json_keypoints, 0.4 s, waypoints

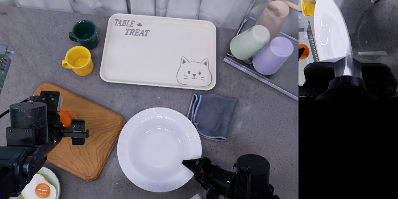R 299 -100 89, 45 68 -57, -32 -48 -82, 8. L 410 218 128, 49 -4 -87, 9 100 1, 70. Camera 248 2 761, 33 -2 -94, -5 -100 0
{"right": {"points": [244.3, -181.4, 157.8, 303.2, -92.7, 100.5, 294.1, -106.3, 77.3]}, "left": {"points": [351.3, 222.6, 232.1, 414.4, 262.7, 127.9, 405.9, 172.9, 127.3]}}

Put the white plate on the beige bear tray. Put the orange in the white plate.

{"right": {"points": [371.3, -153.0, 157.2, 448.3, -81.4, 98.5, 440.0, -88.9, 81.9]}, "left": {"points": [351.3, 222.6, 231.9, 412.4, 242.5, 127.6, 407.8, 193.0, 127.3]}}
